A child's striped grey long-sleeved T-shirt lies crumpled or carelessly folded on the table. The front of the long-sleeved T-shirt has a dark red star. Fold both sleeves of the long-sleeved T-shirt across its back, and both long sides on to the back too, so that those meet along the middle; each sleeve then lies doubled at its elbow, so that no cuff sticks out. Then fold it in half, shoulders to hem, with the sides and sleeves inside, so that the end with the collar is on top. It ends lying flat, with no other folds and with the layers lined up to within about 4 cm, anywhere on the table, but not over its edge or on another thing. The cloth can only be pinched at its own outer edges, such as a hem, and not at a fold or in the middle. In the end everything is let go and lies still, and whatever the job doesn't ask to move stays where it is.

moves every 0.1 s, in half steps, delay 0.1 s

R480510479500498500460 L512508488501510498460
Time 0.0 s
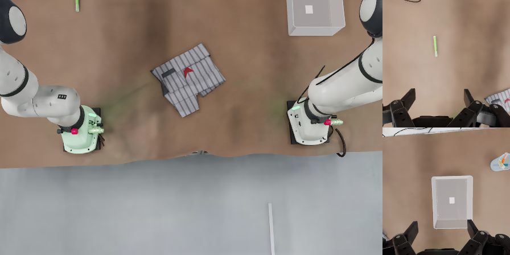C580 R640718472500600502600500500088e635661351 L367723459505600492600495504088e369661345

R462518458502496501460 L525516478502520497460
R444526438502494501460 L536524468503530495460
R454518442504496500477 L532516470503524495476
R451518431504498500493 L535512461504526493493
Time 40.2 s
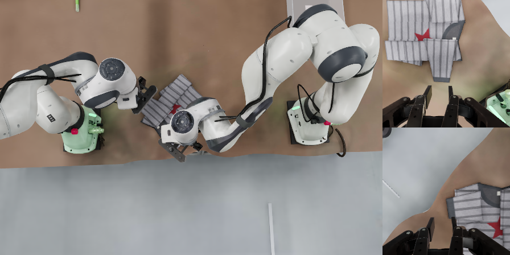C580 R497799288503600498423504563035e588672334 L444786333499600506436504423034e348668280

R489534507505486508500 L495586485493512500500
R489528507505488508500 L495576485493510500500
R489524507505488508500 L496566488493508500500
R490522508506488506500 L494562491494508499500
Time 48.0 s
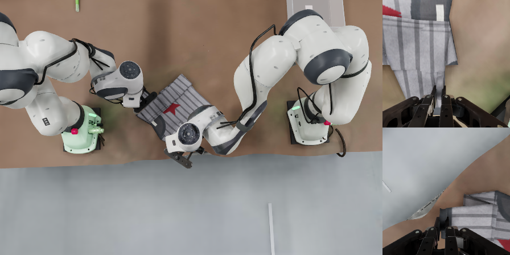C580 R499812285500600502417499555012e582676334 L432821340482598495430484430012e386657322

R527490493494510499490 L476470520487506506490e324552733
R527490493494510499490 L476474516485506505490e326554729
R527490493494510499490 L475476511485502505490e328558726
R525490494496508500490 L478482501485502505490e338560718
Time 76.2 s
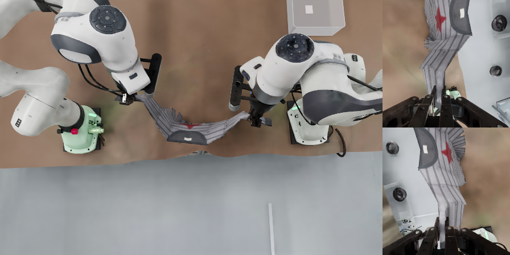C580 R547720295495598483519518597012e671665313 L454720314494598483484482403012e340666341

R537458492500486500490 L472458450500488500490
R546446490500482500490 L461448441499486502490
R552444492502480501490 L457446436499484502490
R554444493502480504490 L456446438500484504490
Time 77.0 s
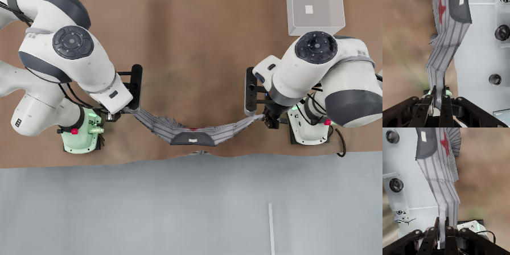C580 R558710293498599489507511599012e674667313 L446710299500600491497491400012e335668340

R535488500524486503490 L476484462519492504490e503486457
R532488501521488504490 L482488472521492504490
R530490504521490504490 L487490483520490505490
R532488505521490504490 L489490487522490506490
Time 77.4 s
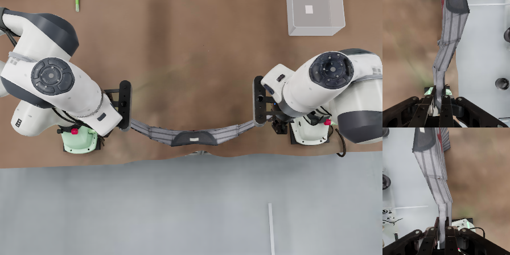C580 R561709293498600501502499600012e676668312 L442709292502600500500500400012e334668337

R527490502515490502490 L496490491517492506490
R527490502512492503490 L499490490516492508490
R523490505512492503490 L501492491516492508490
R525490506512492503490 L502492489516492508490
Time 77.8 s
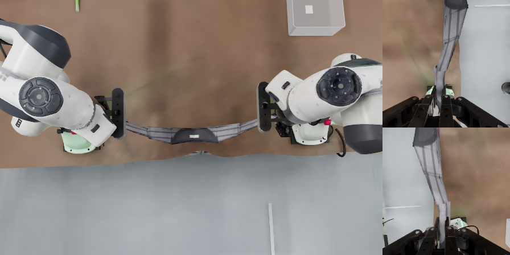C580 R563709293498600508499492600012e677669312 L440708290504600506503506400012e333667335

R526490504515492502490 L503492488516492508490
R527490502515492502490 L504492486518492509490
R524490503512492503490 L506494490515494509490
R521490504508494502490 L509494494513496510490
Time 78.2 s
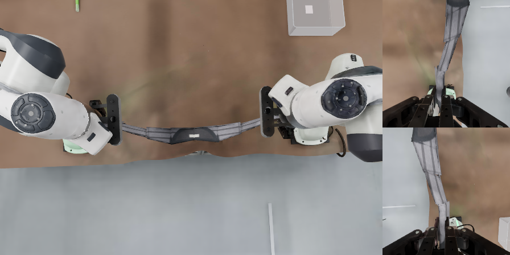C580 R565708293497599515497485599012e678669311 L438708288505599513506513401012e333667334

R519490504505496503490 L511494497508496510490
R516492505 L512494500505496510490
R516492505 L511494502505496510490
R514492504 L511494502505496510490
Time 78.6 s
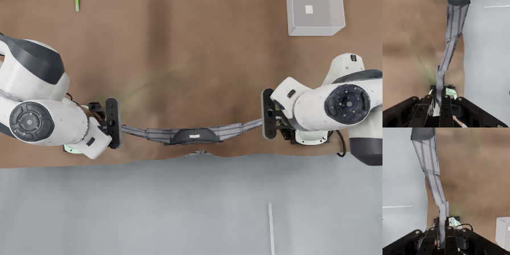C580 R565708293497599516496484599012e678670311 L438707288505599515506515401012e334666332

R512494503 L511496497505498510490
R510496503 L510500495502500508490
R505498503 L507502492500502507490
R502502504 L501502494
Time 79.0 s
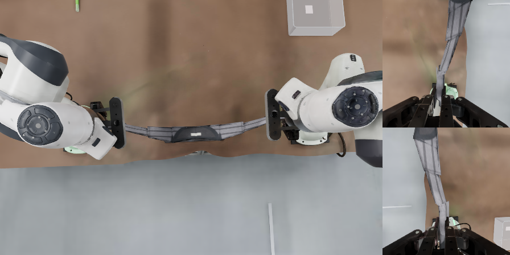C580 R567706293495598517496482598012e680670311 L440707288501598518508518402012e337664330

R500504504 L495500497
R498506503 L492500498
R499506502 L491500499
R499506502 L493500500
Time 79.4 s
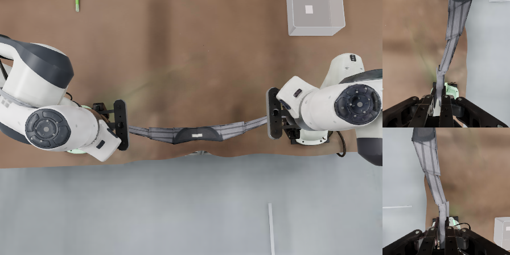C580 R567706293495598517496483598012e680671312 L440707287499598518506518402012e338663329

R498506499 L493500500
R498504499 L493500503
L493500503
L495500504
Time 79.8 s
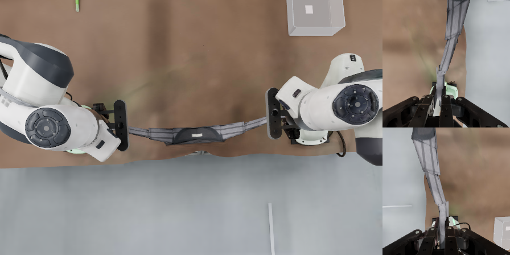C580 R567707294496598517495483598012e680671312 L440707287499599517506517402012e338664329

L495502504
L496504502
L496506502
L499508502
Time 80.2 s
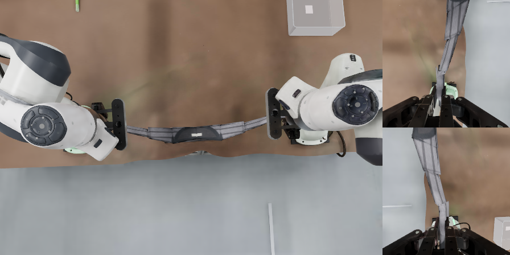C580 R567707293496598517495483598012e680671312 L439706287500599517506517402012e337664329

L499508502
L500506500
hold
hold
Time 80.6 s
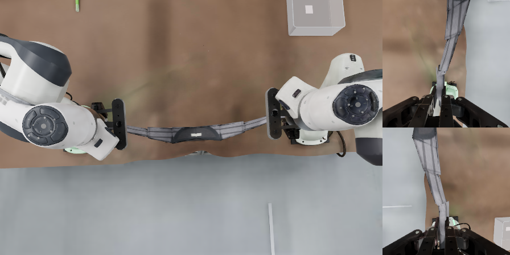C580 R567707293496598517495483598012e680671312 L439707288499599517506517402012e337664329

hold
hold
hold
hold
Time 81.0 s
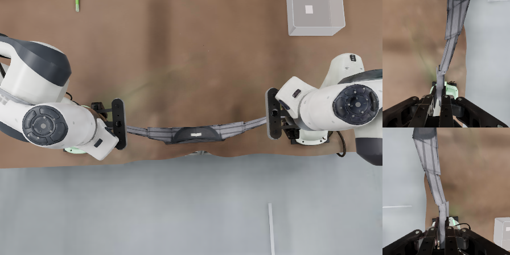C580 R567707293496598517495483598012e680671312 L439707288499599517506517402012e337664329

hold
hold
hold
hold
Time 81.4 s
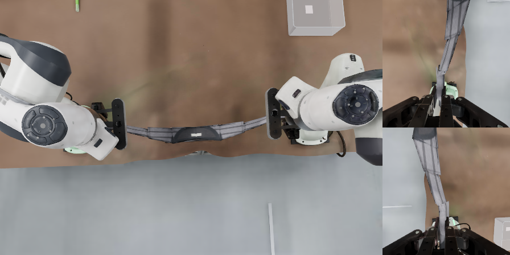C580 R567707293496598517495483598012e680671312 L439707287500599517506517402012e337664329

hold
hold
hold
hold
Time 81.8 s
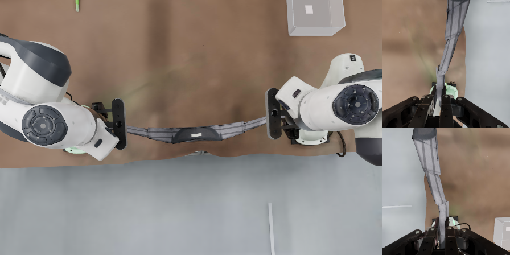C580 R567707293496598517495483598012e680671312 L439707287500599517506517402012e337664329

hold
hold
hold
hold
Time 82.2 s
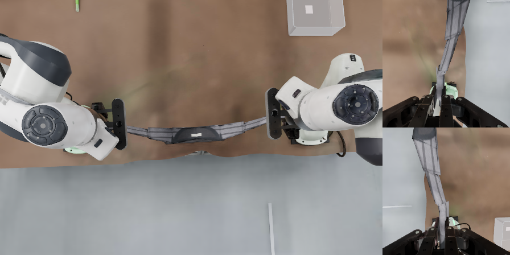C580 R567707293496598517495483598012e680671312 L439707287500599517506517402012e337664329

hold
hold
hold
hold
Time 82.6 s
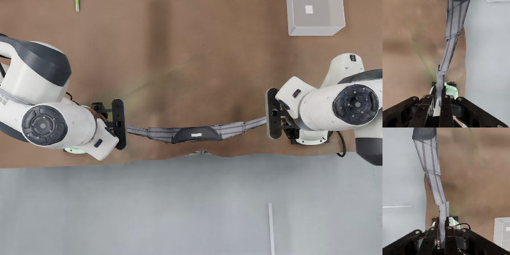C580 R567707293496598517495483598012e680671312 L439707287500599517506517402012e337664329

hold
hold
hold
hold
hold
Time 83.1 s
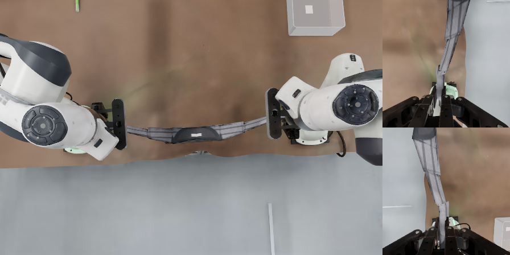C580 R567707293496598517495483598012e680671312 L439707287500599517506517402012e337664329

hold
hold
hold
hold
hold
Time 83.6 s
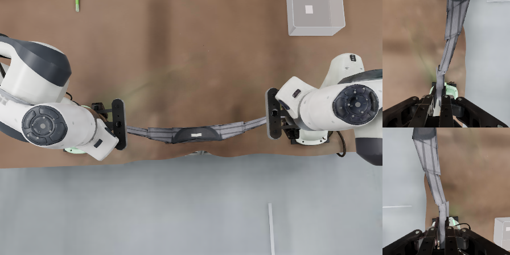C580 R567707293496598517495483598012e680671312 L439707287500599517506517402012e337664329

hold
hold
hold
hold
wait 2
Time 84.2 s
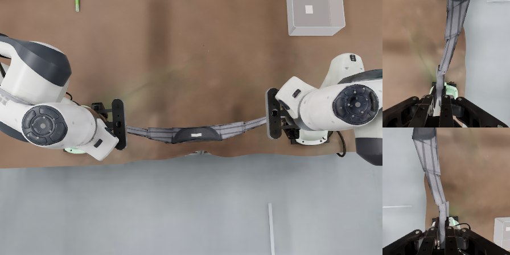C580 R567707293496598517495483598012e680671312 L439707287500599517506517402012e337664330

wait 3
R499504513 L500504516
R499508529498500499490 L499508529
R497512543496500500490 L499512544498500499490
R497512555 L496514553
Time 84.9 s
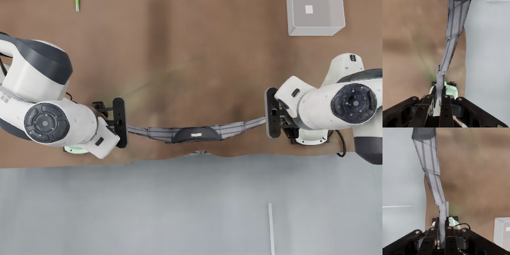C580 R567708295496599516495484599012e680670312 L439708289499599516507516401012e336665330

R499512560 L497512559498502496490
R502512562499500502490 L497512563
R505510561498500503490 L497512563500502496490
R507510562 L498512564
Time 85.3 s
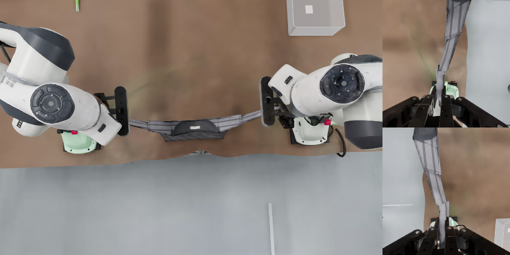C580 R565710302498599513495487599012e680670314 L439710296498599512508512401012e334666333

R508510563 L498512564501502494490
R510510565500500504490 L500512566501502494490
R511510563 L499512567501502494490e461522495
R510510565500500504490 L498512569e461522491
